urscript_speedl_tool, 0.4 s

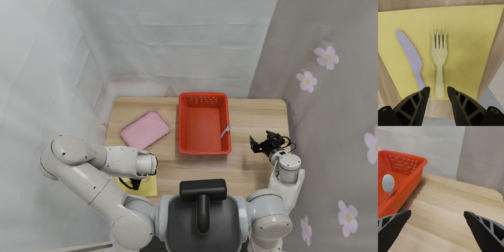R 320 1072 407, -25 56 79, 95 -1 30, 82. L -281 1165 235, -34 94 -3, 6 0 -100, 27. Camera 1228, -1 92 39, 100 1 0

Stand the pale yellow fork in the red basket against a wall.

speedl(in_tool([0.000, 0.000, 0.000, 0.00, 0.00, 0.00]), a=5) # right
rq_move(0) # right
speedl(in_tool([0.009, 0.005, 0.051, 0.01, -0.01, -0.02]), a=5) # left
rq_move(188) # left
